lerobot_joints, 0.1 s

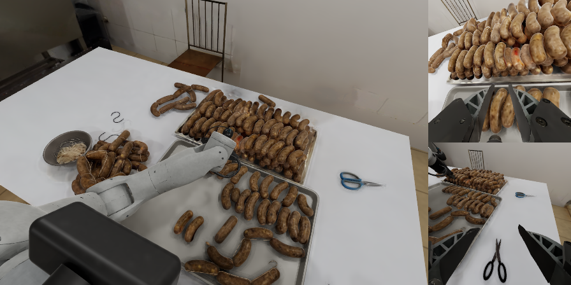R joints -124 -78 153 -122 1 28 81, 262 -405 184, 77 30 -57, 38 -92 2, 82. L joints 55 -77 -47 -83 -75 53 75, 575 116 105, 61 23 -75, 3 -96 -27, 33. Camera 76 -101 787, 58 28 -77, 44 -90 0
{"right_j1.pos": -123.7, "right_j2.pos": -77.8, "right_j3.pos": 153.2, "right_j4.pos": -121.7, "right_j5.pos": 0.6, "right_j6.pos": 28.2, "right_j7.pos": 80.8, "right_grip.pos": 100, "left_j1.pos": 54.6, "left_j2.pos": -77.0, "left_j3.pos": -46.8, "left_j4.pos": -83.3, "left_j5.pos": -75.0, "left_j6.pos": 52.7, "left_j7.pos": 74.5, "left_grip.pos": 40}

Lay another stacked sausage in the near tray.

{"right_j1.pos": -123.7, "right_j2.pos": -77.8, "right_j3.pos": 153.2, "right_j4.pos": -121.7, "right_j5.pos": 0.6, "right_j6.pos": 28.2, "right_j7.pos": 80.8, "right_grip.pos": 100, "left_j1.pos": 42.0, "left_j2.pos": -83.6, "left_j3.pos": -42.5, "left_j4.pos": -61.7, "left_j5.pos": -69.7, "left_j6.pos": 50.4, "left_j7.pos": 65.8, "left_grip.pos": 40}
